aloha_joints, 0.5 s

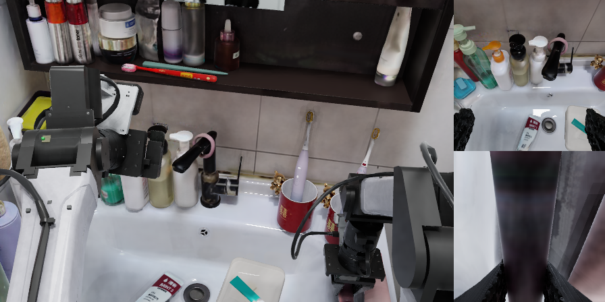R joints 5 99 58 -46 1 2, 291 -164 24, 3 -1 -100, 6 -100 1, 29. L joints 17 50 65 -48 15 10, 271 230 316, 84 0 -54, -1 -100 -1, 94. Camera -252 0 717, 80 11 -59, 16 -99 3
[0.302, 0.873, 1.135, -0.846, 0.255, 0.173, 1.00, 0.094, 1.736, 1.004, -0.805, 0.011, 0.031, 0.31]

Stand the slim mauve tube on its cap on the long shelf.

[0.302, 0.873, 1.135, -0.846, 0.255, 0.173, 1.00, 0.104, 1.111, 0.867, -0.660, 0.013, 0.024, 0.25]
